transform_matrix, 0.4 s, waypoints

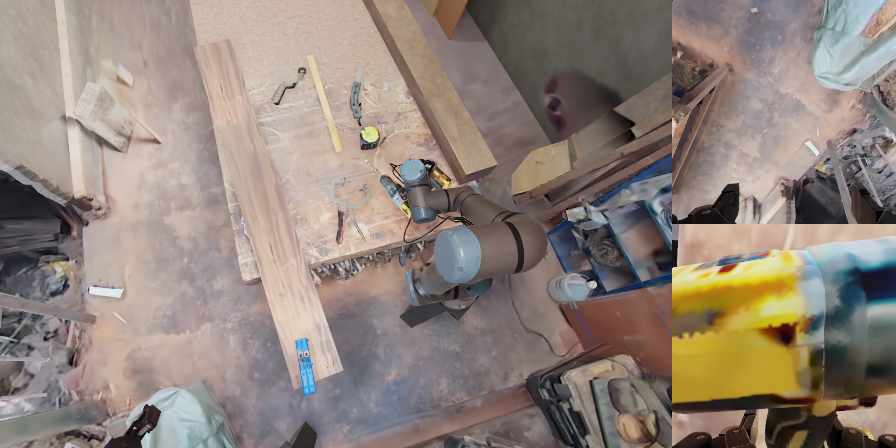R 307 -608 64, -14 -37 -92, 97 -25 -5, 55. L 365 477 429, 47 -1 -88, 0 100 -2, 88. Camera 124 68 1397, 24 -25 -94, -71 -70 0
right matrix: 0.213 0.967 -0.139 0.307 0.897 -0.250 -0.365 -0.608 -0.388 -0.047 -0.920 0.064; gripper: 0.055
left matrix: -0.881 0.000 0.473 0.365 -0.008 1.000 -0.014 0.477 -0.473 -0.016 -0.881 0.429; gripper: 0.088

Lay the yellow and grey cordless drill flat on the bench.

right matrix: 0.247 0.953 -0.173 0.302 0.769 -0.302 -0.564 -0.622 -0.590 0.006 -0.807 0.036; gripper: 0.014
